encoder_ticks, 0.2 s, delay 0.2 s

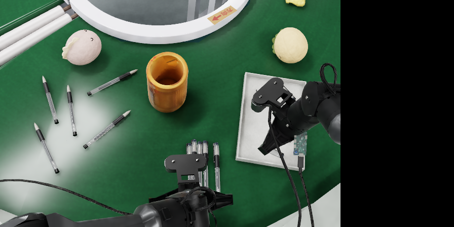R joints 1 104 -66 9 49 -46, 358 -257 66, 15 11 -98, -69 72 -3, 25. L joints -68 118 -76 25 44 -86, 226 -65 23, 36 -7 -93, -3 100 -9, 5. Camera 7 -9 850, 45 -1 -89, 0 -100 2
2063,3228,1296,2152,2606,1520,25,1269,3388,1179,2333,2550,1069,5

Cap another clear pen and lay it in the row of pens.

2063,3228,1296,2152,2607,1520,26,1269,3388,1178,2331,2548,1069,0
